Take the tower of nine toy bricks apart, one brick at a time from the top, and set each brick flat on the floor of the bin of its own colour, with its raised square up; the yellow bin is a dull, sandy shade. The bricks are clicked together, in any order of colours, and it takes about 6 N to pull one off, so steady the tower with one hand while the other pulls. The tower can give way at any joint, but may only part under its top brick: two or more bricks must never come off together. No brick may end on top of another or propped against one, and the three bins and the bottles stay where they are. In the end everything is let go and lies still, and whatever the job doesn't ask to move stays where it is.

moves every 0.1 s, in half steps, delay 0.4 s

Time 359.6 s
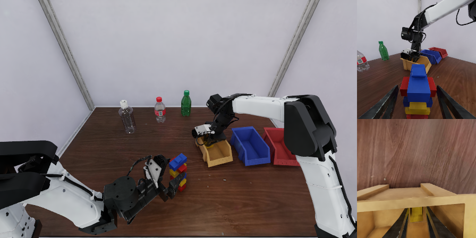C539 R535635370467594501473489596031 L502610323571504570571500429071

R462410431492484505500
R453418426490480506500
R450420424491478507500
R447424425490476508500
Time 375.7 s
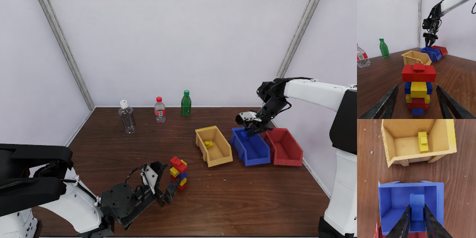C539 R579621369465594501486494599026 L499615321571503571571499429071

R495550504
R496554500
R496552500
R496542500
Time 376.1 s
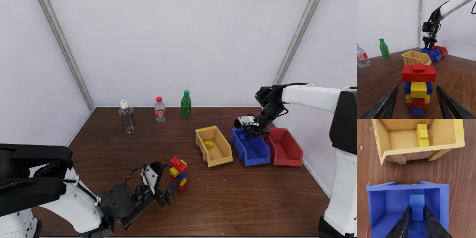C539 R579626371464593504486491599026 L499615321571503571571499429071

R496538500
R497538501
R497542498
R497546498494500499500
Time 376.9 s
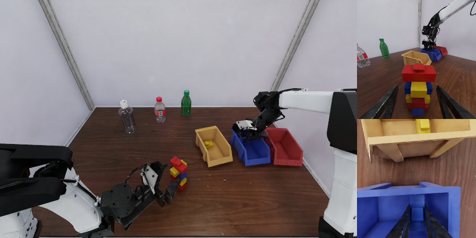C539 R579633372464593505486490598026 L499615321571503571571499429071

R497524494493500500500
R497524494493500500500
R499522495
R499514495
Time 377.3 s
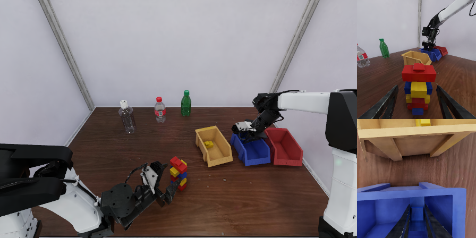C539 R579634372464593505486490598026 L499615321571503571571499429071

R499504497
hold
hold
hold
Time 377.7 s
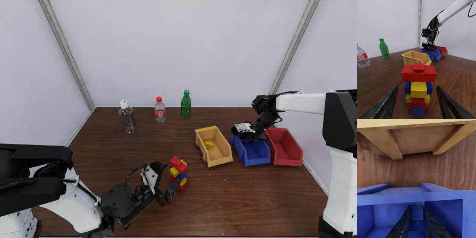C539 R579637371465593502486492599026 L499615321571503571571499429071

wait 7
R497498501502500501514
R497496501502500501505
R498488503504500500500
R499478506507500500495
R498454511513500501500
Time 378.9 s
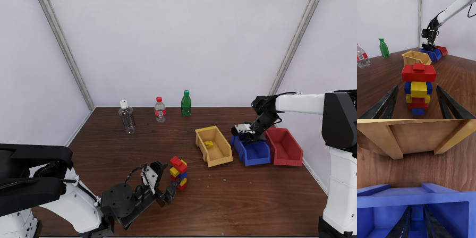C539 R579638371465594502486493599028 L499615321571503571571499429071

R498430515520500502500
R499406502520500502500
R503388488518500501500
R498384471512502500500
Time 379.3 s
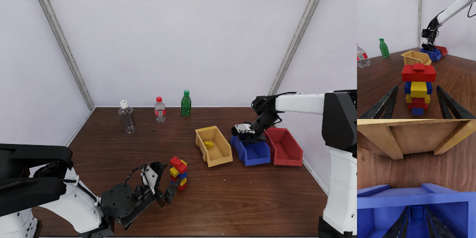C539 R578638371464593502486493599031 L499615321571503571571499429071

R496390460
R483406455500508500500
R467418453497514501500
R447430452497520501500
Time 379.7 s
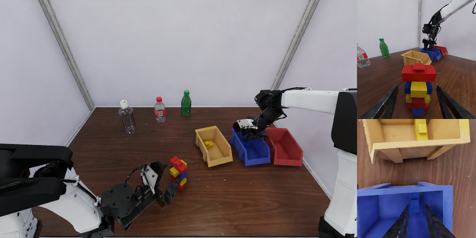C539 R578628371464593509486485598031 L499615321571503571571499429071

R435440452497526501500
R432454450496532500500
R433466449495538497500
R436474455495540497500
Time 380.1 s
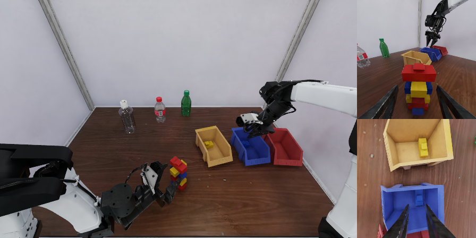C539 R575616365463592509488485598031 L499615321571503571571499429071

R434472463498542496500
R435468469499544497500
R434468470499546497500
R434468470501546498500
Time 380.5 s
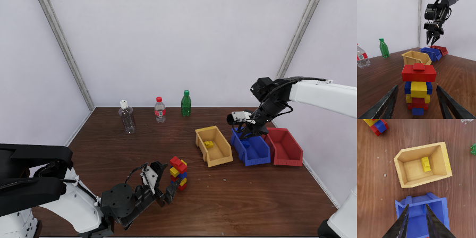C539 R563610357462592509498489599031 L499615321571503571571499429071

R436468471501546498500
R434464475503546499500
R432460478504546500500
R430452482508546502500
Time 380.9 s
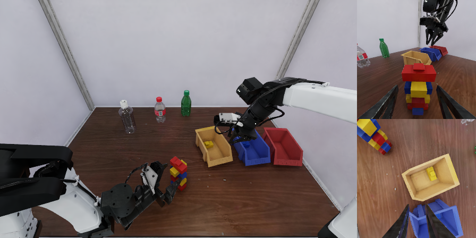C539 R550608349465593510512494599031 L499615321571503571571499429071

R427448482508546502500
R430454482506548501500
R428460481504548500500
R430472482501548498500
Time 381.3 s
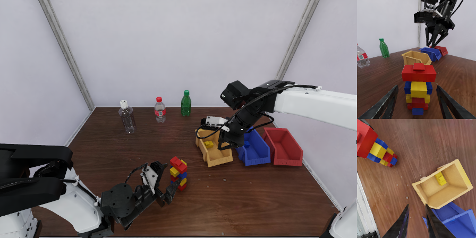C539 R538607341468594511527498596031 L499615321571503571571499429071

R431480480499546497500
R432480478499546497500
R435478480502544497500
R457482491504536498500
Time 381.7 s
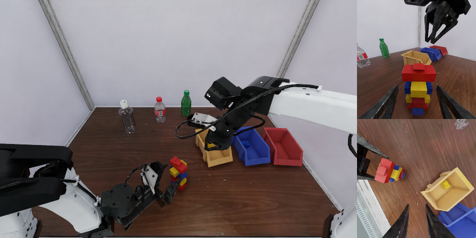C539 R525600334468593516542498591031 L499615321571503571571499429071

R467488497504534498500
R473494498505532496500
R476490505506524497500
R473494503508520498500
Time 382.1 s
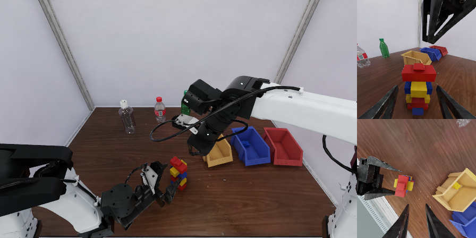C539 R513598328471594517555502584031 L499615321571503571571499429071

R478498501508518498500
R483496509508516498500
R480496507510514499500
R481498509509514501500
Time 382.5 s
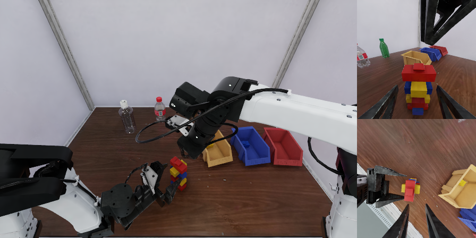C539 R508598325473595518563503578031 L499615321571503571571499429071

R484496511510512499500
R484496511509510501500
R481496512512510500500
R482500510512510500500
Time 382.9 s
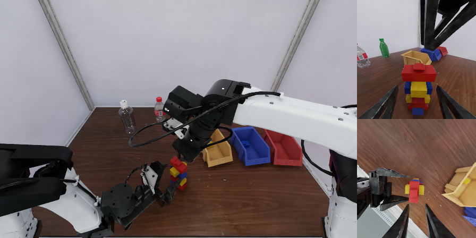C539 R506599323475595518567503575031 L499615321571503571571499429071

R479500508512510500500
R479498511511510502500
R484494516511508502500
R486490520512508503500
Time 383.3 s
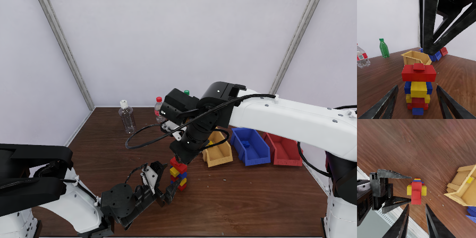C539 R504600322476595518569504573031 L499615321571503571571499429071

R488486521512506503500
R489488519512506503500
R489488519512506503500
R493492517511504502500
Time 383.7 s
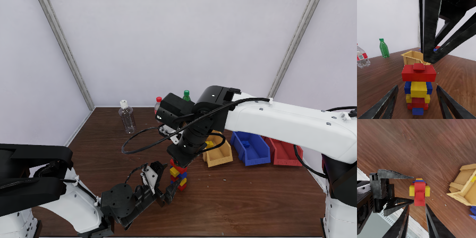C539 R503602321477596517570503572031 L499615321571503571571499429071

R493494512509504501500
R495496509
R495498504
hold
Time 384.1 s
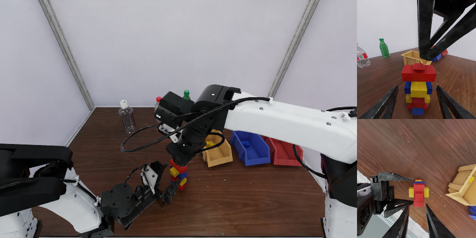C539 R502601322477595520571502570031 L499615321571503571571499429071

hold
hold
hold
R500514500500498500510 L500500500500502500460
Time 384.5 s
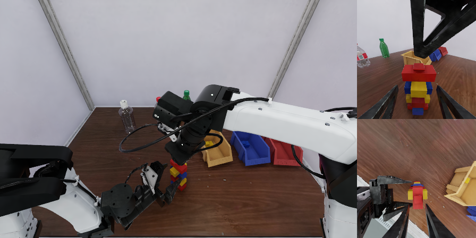C539 R501600323477594524572500569031 L499615321571503571571499429071

R501528503500498500510 L500500500500502500460
R502540504500498500506 L500500500500500500460
R506544501 L499500502500500500467
R505530503 L499500502500500500473
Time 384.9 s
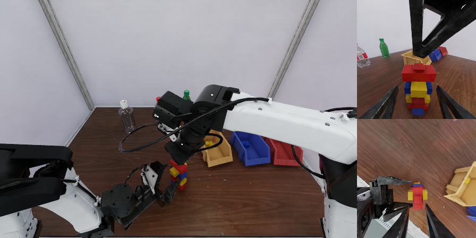C539 R501600323477594524572500569033 L499615321571504571571499429064

R502518504 L499500502500500500475
R504514505 L499500502500500500475
R508514502 L500500500500500500475
R511514502
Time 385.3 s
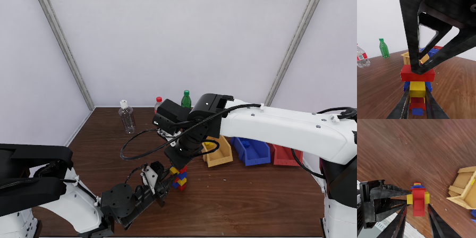C539 R501606324478595524572499569040 L499615321571504571571499429025

R509516501
R511514502
R511508502
R512502500
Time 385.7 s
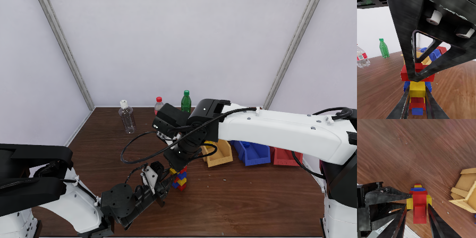C539 R500609324477594524572500569040 L499615321571504571571499429025

R512500500
R513500498
R514500499
R515500497
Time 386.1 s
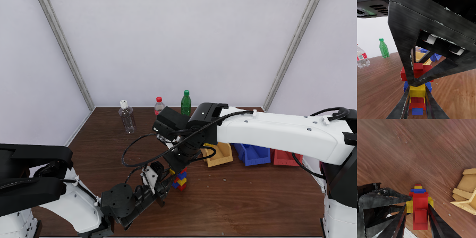C539 R499611324477594525572500569040 L499615321571504571571499429025

R513496498
R508490498
R507490500
R505490499
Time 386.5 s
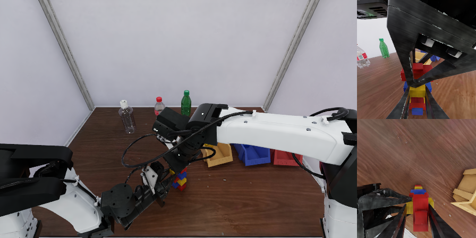C539 R500612324477594524572500569040 L499615321571504571571499429025

R503490499
R502494501
hold
hold
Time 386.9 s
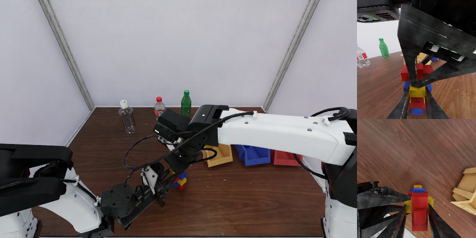C539 R500612324477594524571499570040 L499615321571504570571499429025

hold
hold
hold
hold
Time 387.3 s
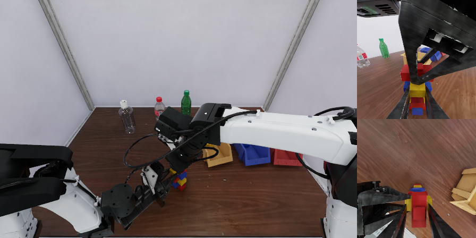C539 R501611324476594525571500570040 L499615321571504570571499429025

R501500503500500500460
R502498504500500500460
R501498503500500500476
R499498502500500500476
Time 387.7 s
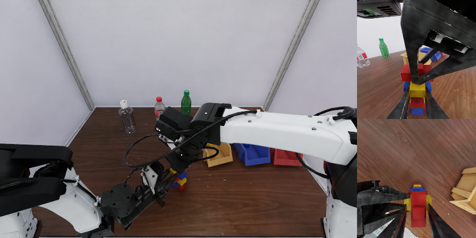C539 R501611324477594524571500570040 L499615321571504570571499429025

R499490502500500500476
R499484502
R499472502
R498460503
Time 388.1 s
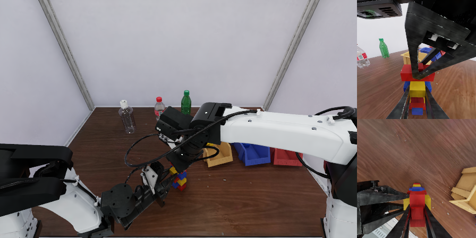C539 R501611324477594524572500570025 L499615321571504570570499429025

R498452503 L497504501
R498448503 L497512501499498506490
R497458505 L496522502497498510490
R497466505 L496528502497498512490
R497472505 L496530502496498514490
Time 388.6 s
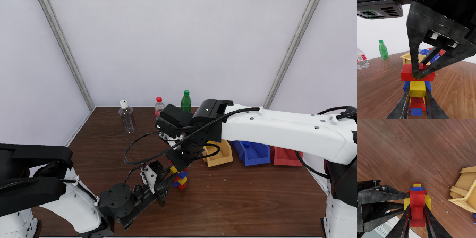C539 R502608324477595523571500570025 L500613320572500570570498428025

R495474504 L496532500496498514490
R494474506 L496532500496498514490
R494474506504500505490 L495530501496498514490
R494474506506500506490 L494530503495498513490
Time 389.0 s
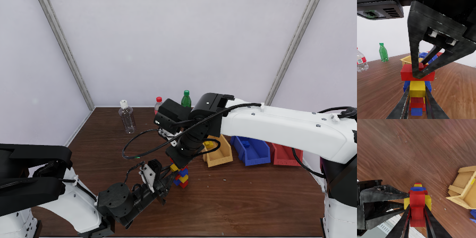C539 R502606324479595522571500570025 L500611320572497570570496428025

R494476506506500506490 L495532504495498513490
R494480506506500506490 L496534502496498514490
R494480506506500506490 L496536500496500514490
R494482506506500506490 L496538500496500514490
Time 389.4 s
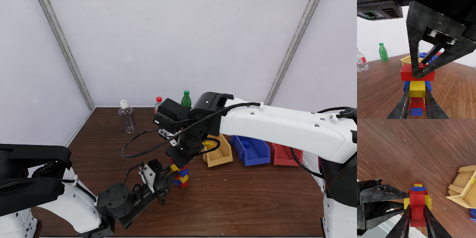C539 R502605323479595522572500570025 L500610320572497570569496428025

R494484506506500506490 L496538500496500514490
R494484506506500506490 L496538500496500514490
R494484506504500505490 L496538500496500514490
R494486506504500505490 L495538501496498514490
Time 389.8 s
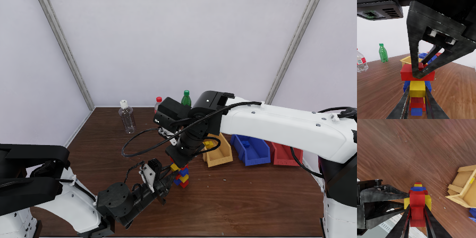C539 R502605323479595522572500570025 L500610320572496569569496428025

R494486506504500505490 L496538500496500514490
R495490504 L496538500496500514490
R505520496 L503494499
R508556491489500487490 L503494499
R507568492489500484490 L503496499
R507566492489500484490 L503496499
R504558493489500487490 L503496499
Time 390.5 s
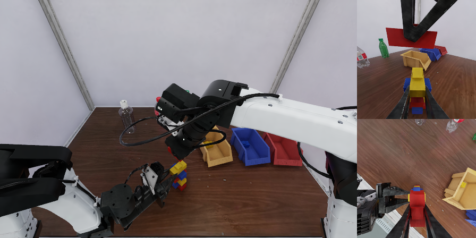C539 R500595325471591529571501570025 L499615320571504570570500429025

R501538494492500490490 L503496499
R501516494495500497490 L501496498
R500498496 L501496498
R502494497 L501496498
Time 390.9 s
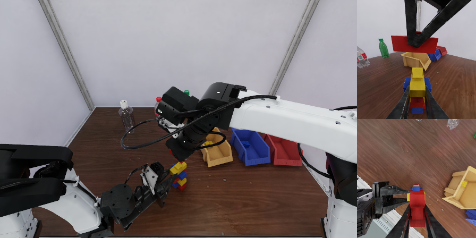C539 R501599325474593527571500570025 L499615320571503570570500429025

R502494497
R503494499
R503494499
R503494499
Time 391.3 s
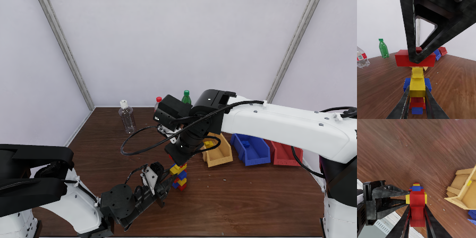C539 R501603325477594524571499570025 L499615320571503570570500429025

R503494499
R503494499
R503494499
R503494499
R518492501 L500496500500500500540
R535490504502498501490 L500496500500500500540
R559486514502494501490 L500496500498500499540
R570478523504490505490 L503480502502500492510
R572478531506484506490 L503474502503500488506
R571484533506480506490 L503472502503500488500
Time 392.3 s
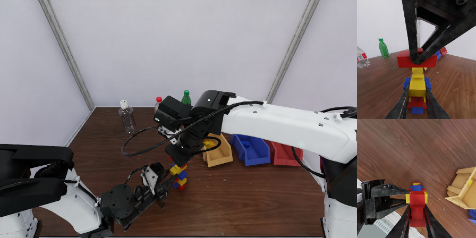C539 R502604324478595523571499570025 L499617320571505570570501429045

R563492535506476506490 L507478504502500489500
R560498536505474503490 L509488508501500491500
R560500536505472503490 L514496511500500493500
R559500535505470503490 L517502515
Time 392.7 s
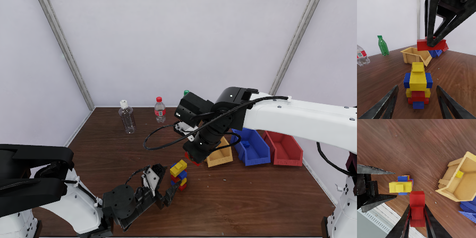C539 R516603327480595523571498570025 L499618320571508570570502429071

R563500535505470503490 L520502514499502495500
R565498536507470504490 L519498511499502495500
R563500535507470504490 L518494508499502495500
R563500535505468503490 L518496508499502495500
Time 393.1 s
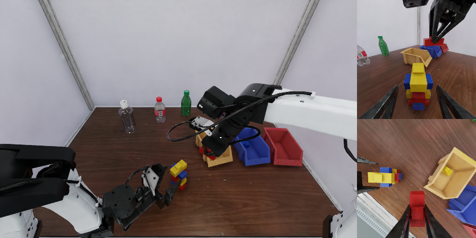C539 R529604333479595521566498575025 L499619321571507570570502429071

R563500535505468503490 L517502510
R563502535505468503490 L516506512498502496500
R567506532503468502490 L514502508
R567504532505466503490 L513494505499502495500
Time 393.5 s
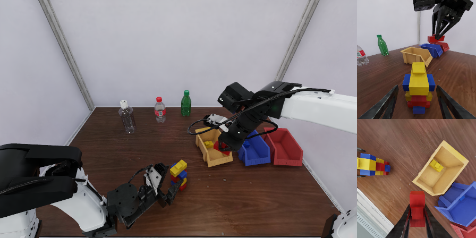C539 R543605338478595520560497580025 L500620322571507570570502429071

R565504531503466502490 L512490503497502494500
R566504530503466502490 L511488504497502494500
R565506527502466501490 L511490504499502495500
R566508525500466500490 L511490504499502495500
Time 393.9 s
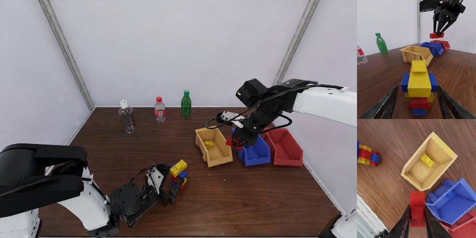C539 R555606345477595519554496584025 L501622323571509570570503429071

R566512525500466500490 L510490503499502495500
R566514530497466501490 L504496500
R563514535497468501490
R565512539499468502490
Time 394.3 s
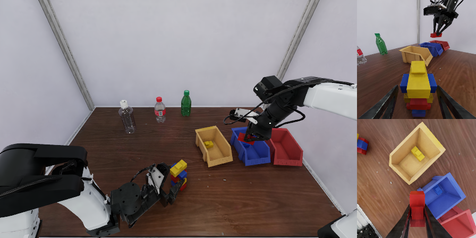C539 R569606350475595519546494589025 L502622323571508570570502428071

R565510539501466503490
R565508536498468503490
R564508538498468503490
R560510536498468503490
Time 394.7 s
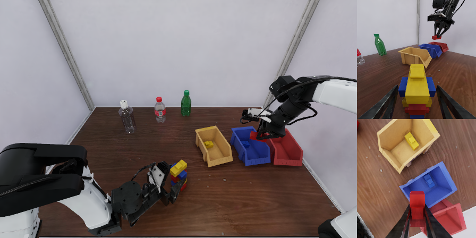C539 R582608355476595517538493592025 L503621323572507569569500428071

R563512535498468503490
R562512532498470503490
R559512530498472503490
R534512518497476505490
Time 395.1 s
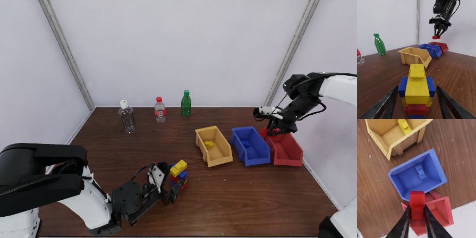C539 R595609361475596516529492595025 L503621323572507569569500428071

R521512512496478507490
R513512510496480507490
R513510513496484507490
R515514514496486507490
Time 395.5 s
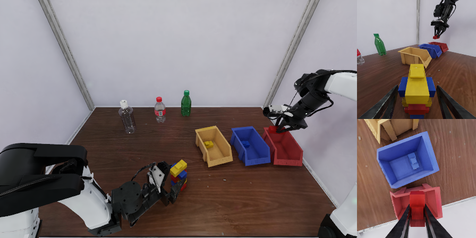C539 R607610366476596514520491597025 L503621323572507569569500428071

R514514511496488507490
R512514512496488507490
R507514509496490507490
R504512509496492507490
